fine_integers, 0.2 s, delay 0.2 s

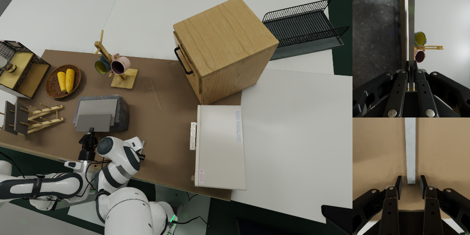R 288 -218 14, 0 0 -100, -5 -100 0, 34. L 369 29 133, 98 18 0, 0 1 100, 9. Camera 255 -583 921, 30 20 -93, 20 -97 -15
28801,-21812,1375,31380,-818,-30,3447,36904,2890,13314,11156,13444,13313,918

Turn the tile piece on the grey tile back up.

28775,-21812,1358,31379,-819,-29,3412,37282,2124,13215,11038,13464,13392,34
